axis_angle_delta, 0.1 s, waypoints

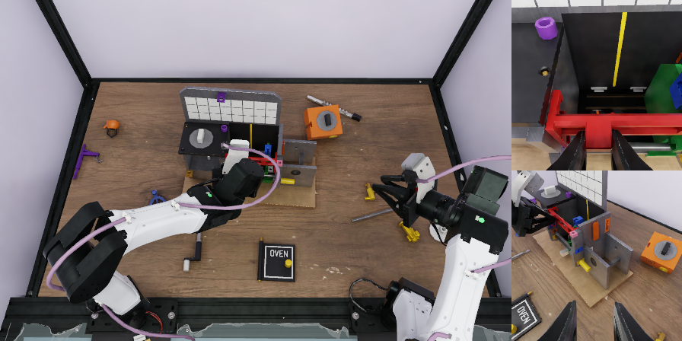R 214 -244 267, 65 66 -37, 71 -70 0, 23. L 333 64 152, 86 -8 -51, -8 -100 1, 16. Camera -178 25 979, 51 -1 -86, 0 -100 1

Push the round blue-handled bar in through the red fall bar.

right position: 0.0 0.0 -0.1; rotation: 0.93 -0.17 0.32 0.2; gripper: 2.2
left position: -0.4 0.2 -1.4; rotation: 0.11 0.39 -0.92 0.8; gripper: 0.0
